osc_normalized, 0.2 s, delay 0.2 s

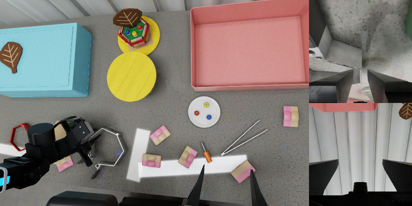R 248 -257 278, 100 -4 -9, 4 100 2, 84. L 308 139 29, 36 -45 -82, 78 62 0, 23. Camera 322 -210 726, 13 21 -97, 3 -98 -21

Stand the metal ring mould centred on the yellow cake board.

[0.000, 0.000, 0.000, 0.000, 0.000, 0.000, -1.00, 0.000, -0.001, -0.002, 0.000, 0.000, 0.000, 0.42]
